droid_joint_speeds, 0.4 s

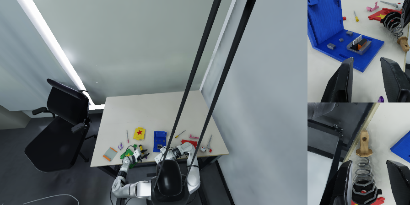R joints -95 -26 84 -29 3 85 77, 219 -38 74, 9 -15 -98, 89 45 2, 33. L joints -12 64 -27 6 -53 -18 -50, 262 115 83, 39 -90 -18, -92 -40 0, 28. Camera -77 75 1094, 65 -4 -76, -9 -100 -2

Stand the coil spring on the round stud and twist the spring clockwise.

[0.08, 0.02, 0.04, 0.05, -0.04, -0.03, -0.06, 0.68, 0.00, 0.00, 0.00, 0.00, 0.00, 0.00, 0.00, 0.68]
